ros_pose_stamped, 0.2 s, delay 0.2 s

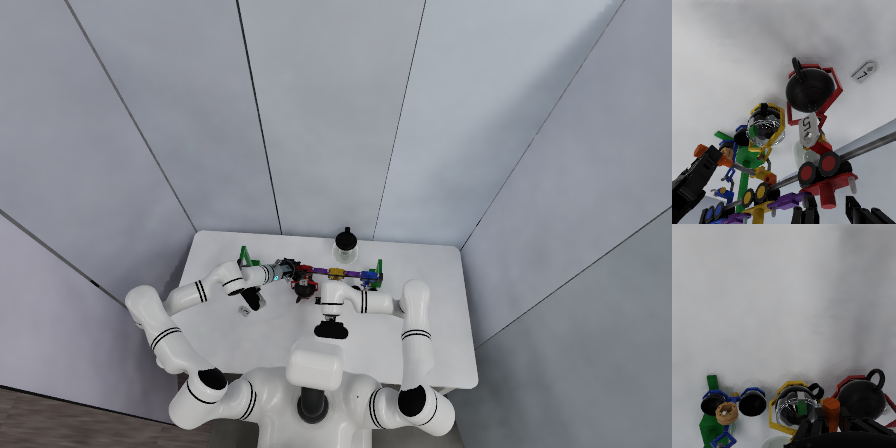R 354 -15 197, 35 4 -94, 1 100 5, 15. L 445 89 262, 50 -47 -73, 72 69 4, 27. Camera -103 -35 1409, 54 1 -84, 6 -100 3
right_pose: {position: {x: 0.3536, y: -0.0148, z: 0.1971}, orientation: {x: 0.010, y: 0.984, z: 0.024, w: 0.176}}
right_gripper: {position: 0.0146}
left_pose: {position: {x: 0.4449, y: 0.0891, z: 0.2624}, orientation: {x: 0.371, y: 0.852, z: -0.125, w: 0.346}}
left_gripper: {position: 0.0267}

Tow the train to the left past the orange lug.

right_pose: {position: {x: 0.3536, y: -0.0150, z: 0.1970}, orientation: {x: 0.009, y: 0.984, z: 0.023, w: 0.176}}
right_gripper: {position: 0.0000}
left_pose: {position: {x: 0.4505, y: 0.0831, z: 0.2544}, orientation: {x: 0.371, y: 0.853, z: -0.127, w: 0.345}}
left_gripper: {position: 0.0282}
